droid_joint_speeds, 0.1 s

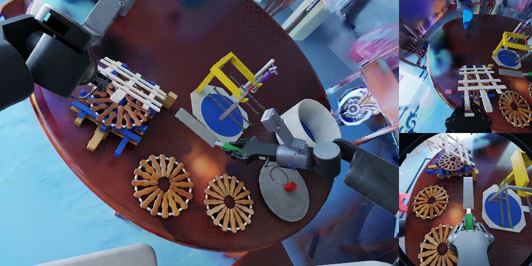R joints 9 88 -44 -105 57 12 22, 384 -304 87, 45 46 -77, 72 -69 1, 22. L joints -73 46 82 -103 -104 48 33, 512 87 192, 48 -32 -82, -56 -83 0, 14. Camera 136 197 697, 38 -51 -77, -22 -86 46

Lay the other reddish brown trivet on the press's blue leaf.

[-0.10, -0.16, -0.07, 0.19, 0.08, -0.09, -0.28, 1.00, 0.28, 0.27, 0.11, -0.26, 0.51, -0.48, -0.25, 1.00]
